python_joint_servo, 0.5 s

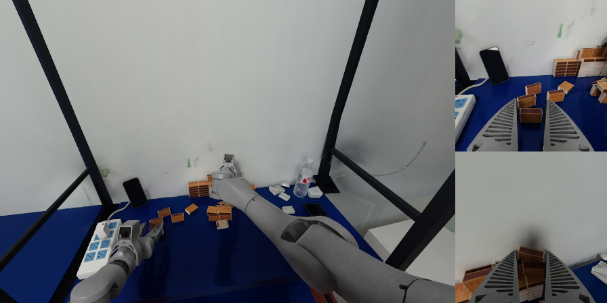R joints -9 11 -38 -48 37 -17 -47, 813 3 140, 87 -14 -47, -15 -99 0, 56. L joints 81 1 -12 -125 -3 31 -8, 531 318 77, 90 4 -43, 4 -100 0, 55. Base. Camera 52 25 685, 87 0 -49, 1 -100 1
right.servo_j([-0.157, 0.196, -0.672, -0.831, 0.649, -0.300, -0.820])
right.gripper.move(0.056)
left.servo_j([1.409, 0.013, -0.208, -2.186, -0.057, 0.535, -0.139])
left.gripper.move(0.055)
base.move(0.000, 0.000, 0.000)

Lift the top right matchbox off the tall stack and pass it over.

right.servo_j([-0.143, 0.204, -0.671, -0.797, 0.648, -0.275, -0.803])
right.gripper.move(0.046)
left.gripper.move(0.057)
